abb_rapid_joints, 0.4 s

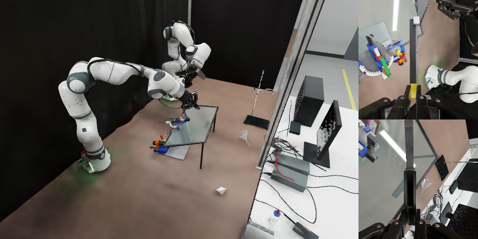R joints 49 -5 -9 -123 26 158 -129, 515 -90 416, 40 55 -73, 41 60 68, 16. L joints -37 -4 -6 -113 -49 121 -7, 358 10 446, -21 -69 -69, -16 -68 72, 11. Camera 954 -1103 1122, -39 70 -60, 88 48 0
T_ROB_R: MoveAbsJ [49.4,-4.7,-9.4,-123.0,26.0,158.2,-128.5], vmax, fine, tool0;
T_ROB_R: g_MoveTo 16.4;
T_ROB_L: MoveAbsJ [-37.3,-4.4,-6.0,-113.1,-49.2,120.8,-6.6], vmax, fine, tool0;
T_ROB_L: g_MoveTo 11.1;

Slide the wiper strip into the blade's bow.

T_ROB_R: MoveAbsJ [49.7,-4.8,-8.9,-123.1,26.0,158.5,-128.0], vmax, fine, tool0;
T_ROB_R: g_MoveTo 0.0;
T_ROB_L: MoveAbsJ [-37.1,-1.7,-5.8,-110.5,-48.6,121.4,-6.8], vmax, fine, tool0;
T_ROB_L: g_MoveTo 0.0;
